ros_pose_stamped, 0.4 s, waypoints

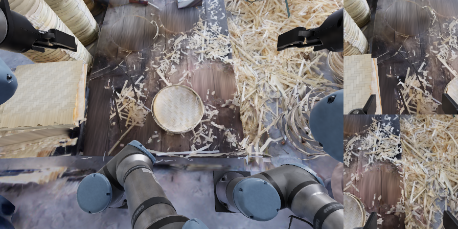R 382 -314 431, 49 -2 -87, -3 -100 1, 87. L 377 313 436, 49 1 -87, 1 -100 -1, 87. Camera 69 -12 769, 34 4 -94, 3 -100 -4
right_pose: {position: {x: 0.3818, y: -0.3138, z: 0.4315}, orientation: {x: 0.967, y: -0.012, z: 0.254, w: 0.007}}
right_gripper: {position: 0.0870}
left_pose: {position: {x: 0.3771, y: 0.3132, z: 0.4363}, orientation: {x: -0.968, y: -0.002, z: -0.252, w: 0.003}}
left_gripper: {position: 0.0873}

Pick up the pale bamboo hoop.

left_pose: {position: {x: 0.3661, y: 0.2901, z: 0.4107}, orientation: {x: -0.964, y: -0.034, z: -0.264, w: 0.016}}
left_gripper: {position: 0.0476}
